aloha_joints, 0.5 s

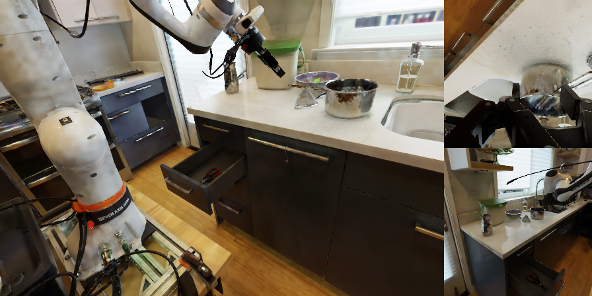R joints -8 -2 -2 -123 -48 138 72, 600 -198 192, 29 -56 -78, 79 60 -13, 46. Camera -94 -567 377, 61 61 -51, 65 -75 -14
[-0.147, -0.036, -0.038, -2.141, -0.836, 2.403, 1.252, 0.54]

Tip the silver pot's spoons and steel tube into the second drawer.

[-0.291, 0.356, -0.130, -1.724, -0.771, 2.593, 1.165, 0.55]
